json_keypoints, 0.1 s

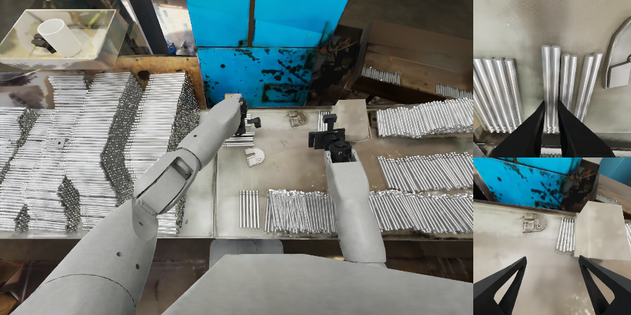R 592 -308 120, 77 -11 -63, 0 -98 17, 89. L 652 54 24, 0 -2 -100, -100 -3 0, 20. Base. Head 0 66. Camera 162 59 840, 40 0 -91, 0 -100 -1
{"right": {"points": [499.6, -294.7, 195.8, 591.9, -254.3, 110.9, 592.0, -361.6, 129.9]}, "left": {"points": [651.5, 56.2, 143.8, 631.7, 53.8, 23.8, 671.5, 55.1, 23.9]}, "base": [0.0, 0.0, 0.000], "head": [0.000, 1.151]}

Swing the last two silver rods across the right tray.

{"right": {"points": [499.5, -294.7, 195.6, 591.9, -254.3, 110.7, 592.0, -361.6, 129.7]}, "left": {"points": [648.5, 59.6, 141.2, 630.5, 58.7, 21.4, 664.3, 59.9, 21.1]}, "base": [-0.2, 0.1, 0.000]}
